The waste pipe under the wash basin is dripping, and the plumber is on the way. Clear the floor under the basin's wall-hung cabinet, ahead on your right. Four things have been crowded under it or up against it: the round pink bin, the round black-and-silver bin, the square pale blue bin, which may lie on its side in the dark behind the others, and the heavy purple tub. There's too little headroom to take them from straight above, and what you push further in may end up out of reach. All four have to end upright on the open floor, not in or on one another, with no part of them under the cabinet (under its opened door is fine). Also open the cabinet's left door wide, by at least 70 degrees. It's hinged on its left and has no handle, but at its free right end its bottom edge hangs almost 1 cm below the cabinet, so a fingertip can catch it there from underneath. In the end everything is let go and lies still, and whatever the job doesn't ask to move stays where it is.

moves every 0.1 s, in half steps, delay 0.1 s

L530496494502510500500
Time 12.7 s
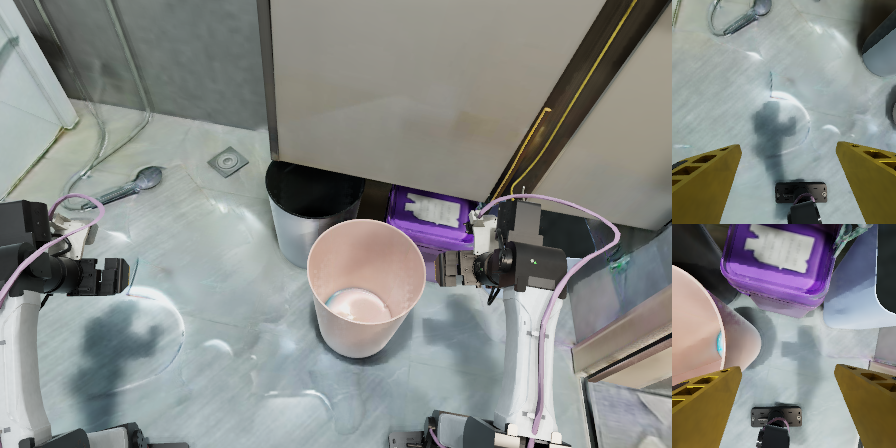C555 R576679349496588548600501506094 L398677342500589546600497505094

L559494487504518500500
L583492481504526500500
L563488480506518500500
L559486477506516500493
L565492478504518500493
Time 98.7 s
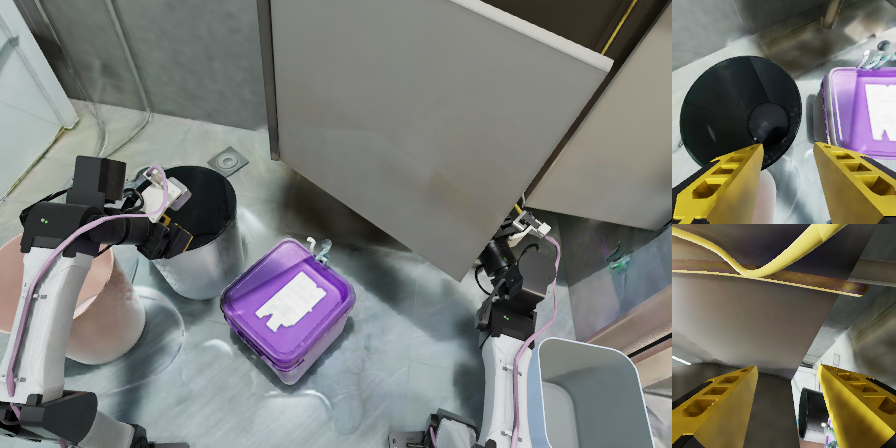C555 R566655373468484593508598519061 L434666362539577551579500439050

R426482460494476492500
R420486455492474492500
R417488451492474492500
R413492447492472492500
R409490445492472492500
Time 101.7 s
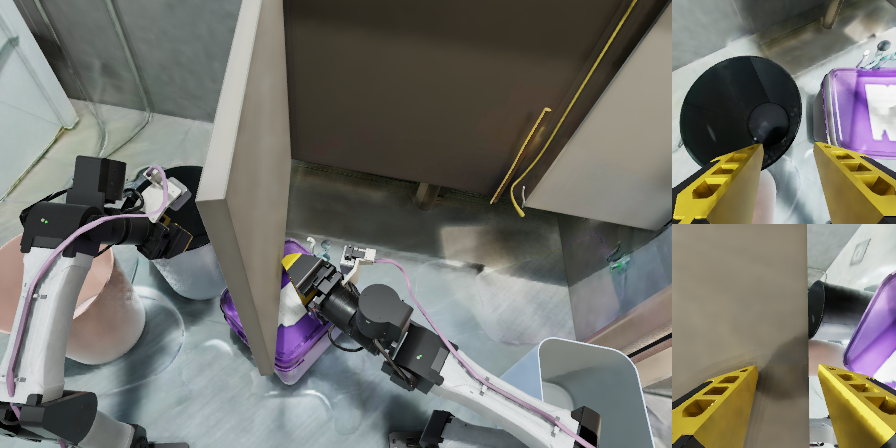C555 R486657335424502565512599511061 L434666362539577551579500439050

R485470489508500504500
R483470489506498504500
R483470487506498504500
R481470487506498504500
R485470487506498504500
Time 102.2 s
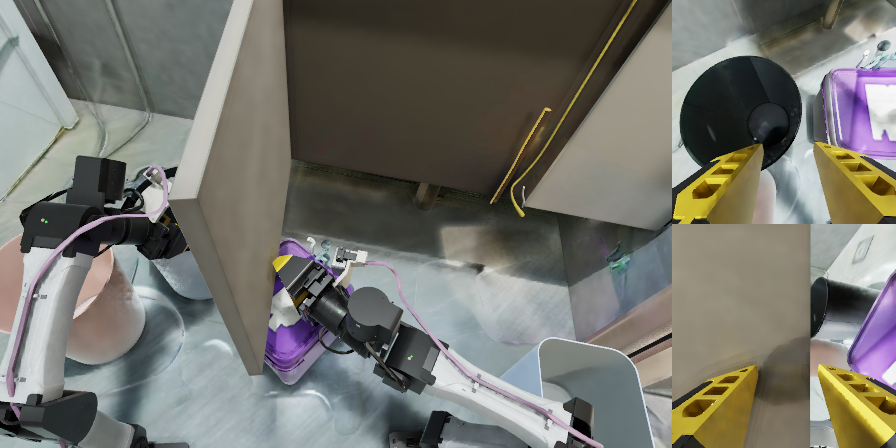C555 R483657334424501565512599511061 L434666362539577551579500439050

R490470491506498504500
R496472492506498504500
R500472494506498504500
R500472494506498504500
R500474494506498502500
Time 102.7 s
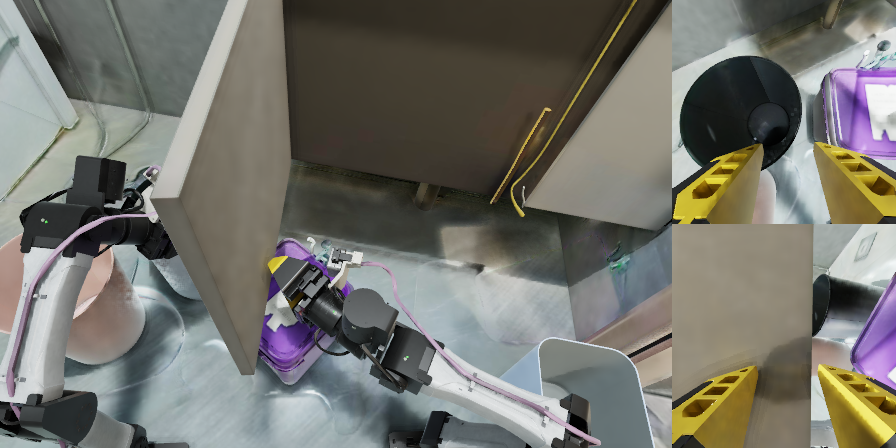C555 R481656334424501565511599512061 L434666362539577551579500439050

R500474494506498502500
R500474494506498502500
R500474494
R500474492
R500478494
R498488494
R498492494
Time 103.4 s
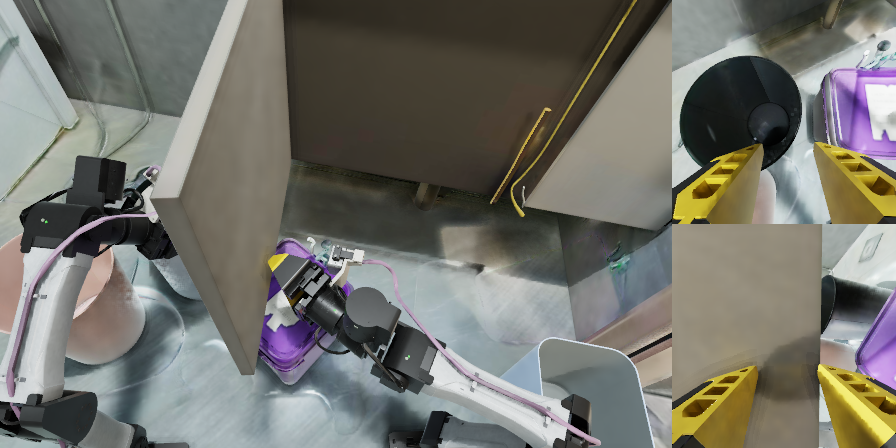C555 R481654334424499565510599514061 L434666362539577551579500439050

R498492494
R498492494
R498494496
R500492496
R500494496
R500496496
R500496496
R500496496
R500496496
R500496496
R500496496
R500496496
R500496498
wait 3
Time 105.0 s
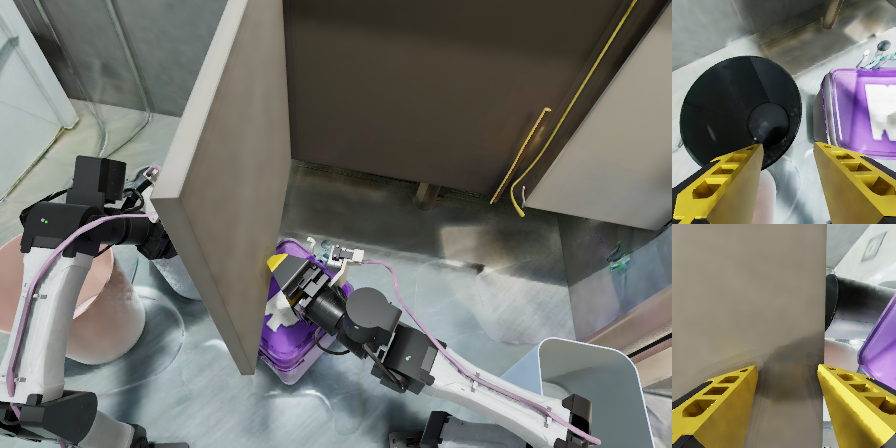C555 R481653333423498564510598514061 L434666362539577551579500439050

hold
R530500506500508500500
R561502512500516500500
R569502512498518500500
R581514519498524498500
R573532522494524492500
R567548524493522488500
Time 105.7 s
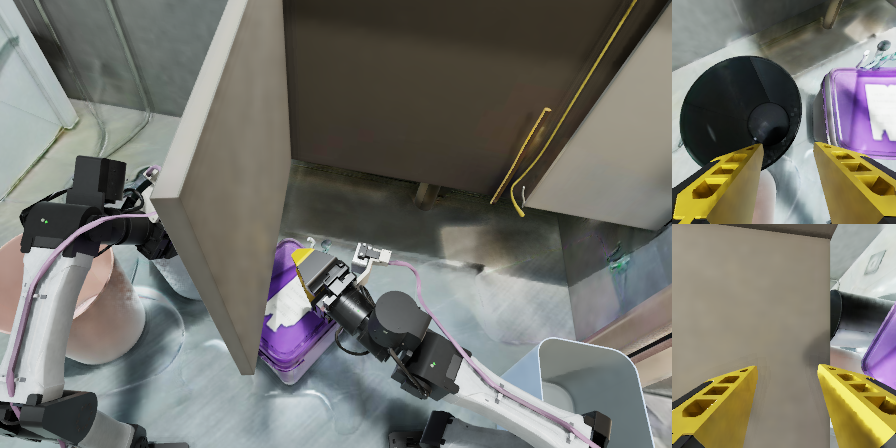C555 R490647333427492568505598517061 L434666362539577551579500439050

R545548521491516487500
R537544516493514490500
R531544516493512490500
R533544516493512490500
R531538514492512492500
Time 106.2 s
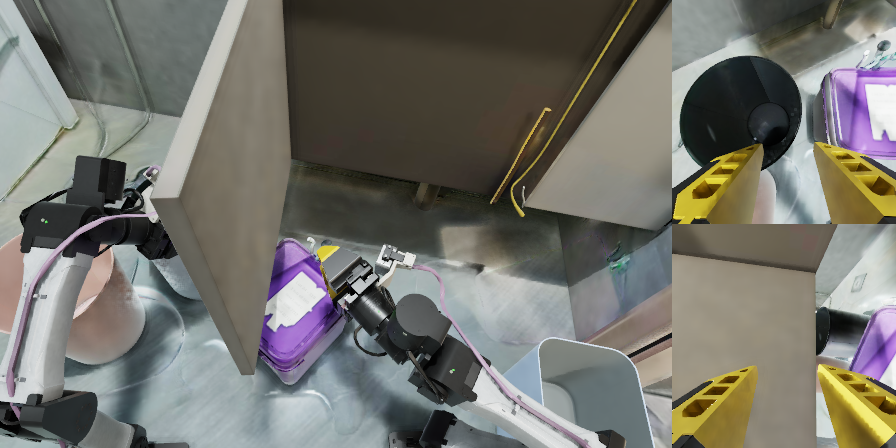C555 R500648336435493576508598515061 L434666362539577551579500439050

R525536511492510492500
R521538511492510492500
R521540513492510492500
R521540513492508492500
R521538513492508492500
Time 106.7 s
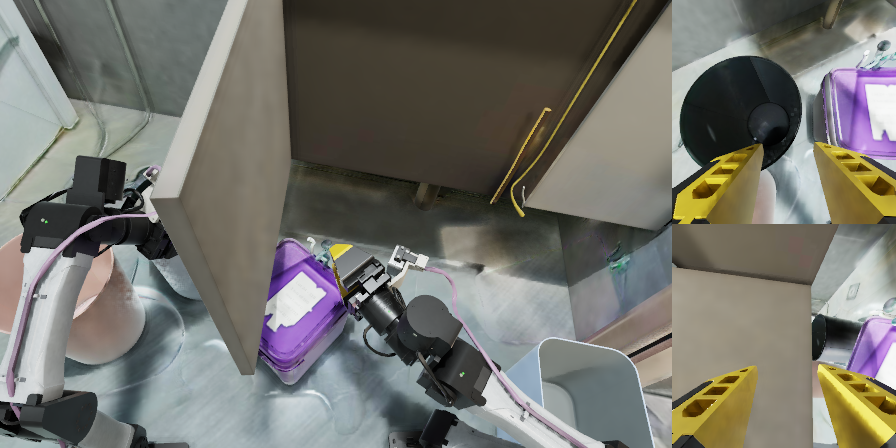C555 R505648337438493578509598515061 L434666362539577551579500439050

R514538509492506492500
R504538506492504492500
R500538506492502492500
R500538506492502492500
R500538506492502492500
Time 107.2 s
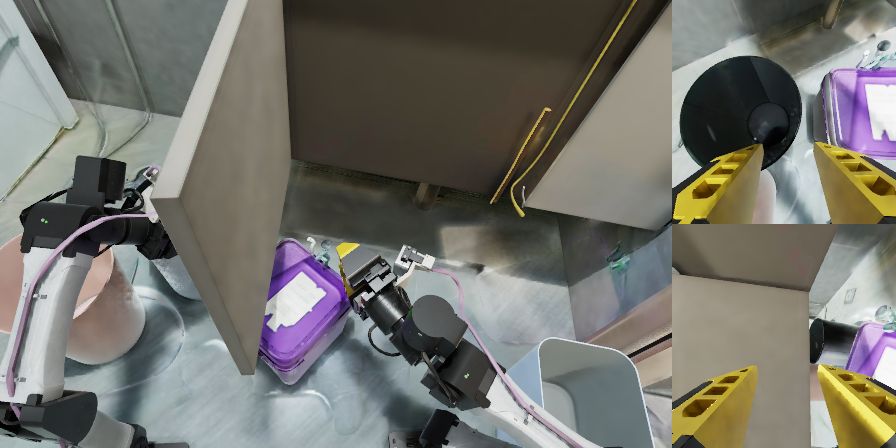C555 R507648338440494580509598515061 L434666362539577551579500439050

R500536506494502494500
R500536506494502494500
R500534506494502494500
R500532506494502494500
R500530506494502494500
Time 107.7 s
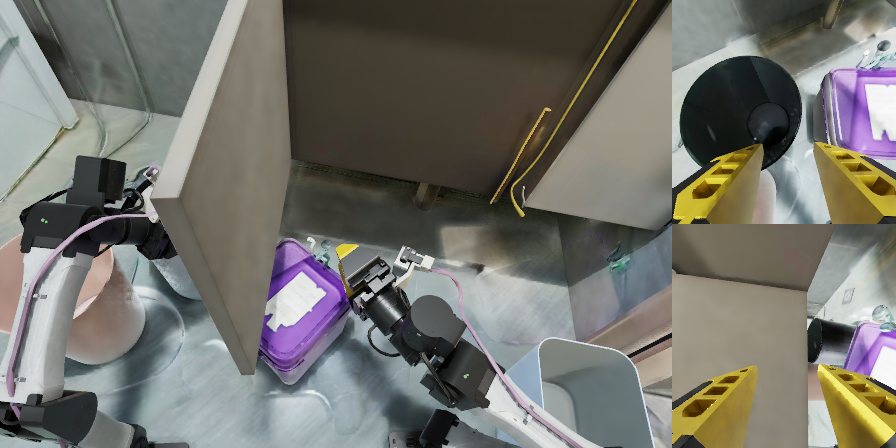C555 R507649338440495580510599514061 L434666362539577551579500439050

R500530506494502494500
R500530506494502494500
R500530506494502494500
R500530506494502494500
R500528506494502494500
R502522504496502496500
R502512502
R502506502
hold
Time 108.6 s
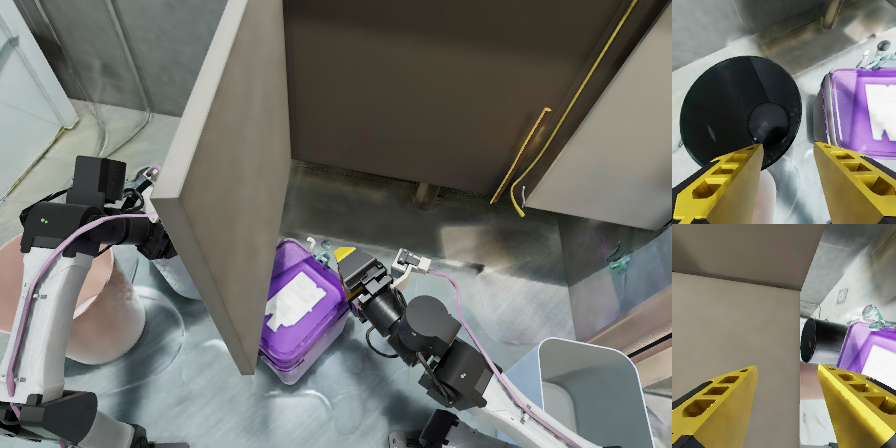C555 R507652338440498580513598512061 L434666362539577551579500439050

hold
hold
hold
hold
hold
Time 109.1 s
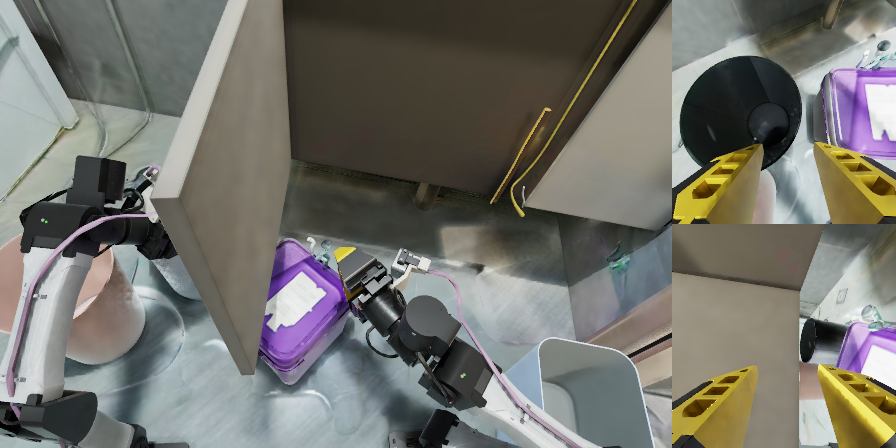C555 R507653338440498580513598512061 L434666362539577551579500439050

hold
hold
hold
hold
hold
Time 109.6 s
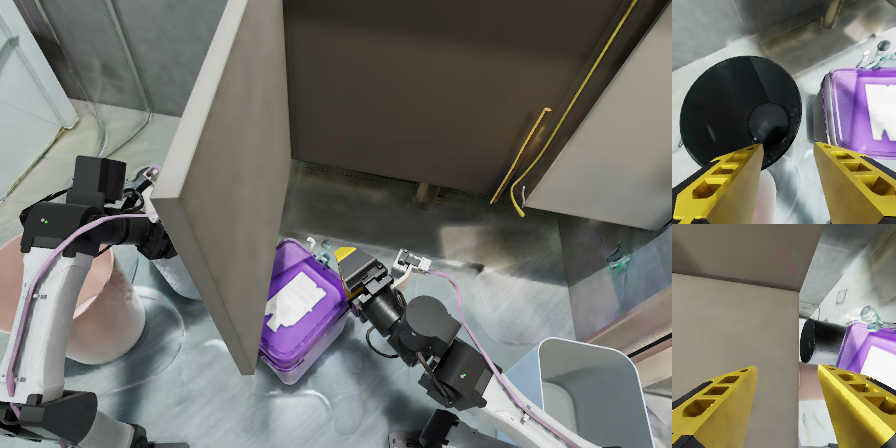C555 R507653338441498580513598512061 L434666362539577551579500439050

hold
hold
hold
hold
hold
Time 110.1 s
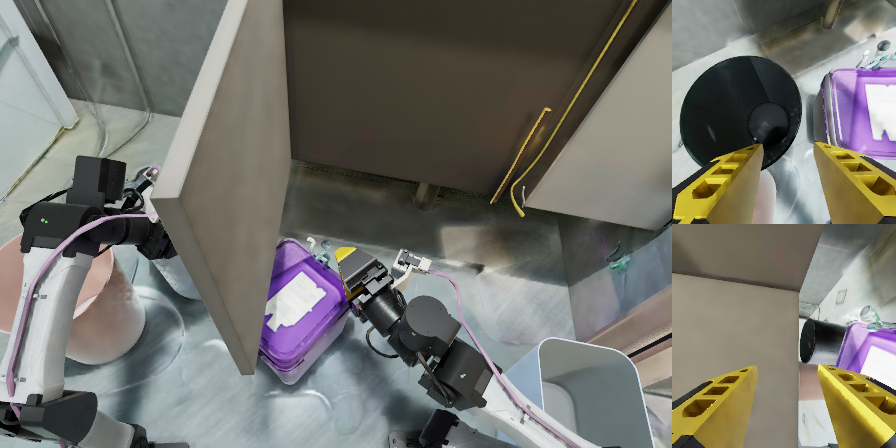C555 R507653338441498580513598512061 L434666362539577551579500439050

done
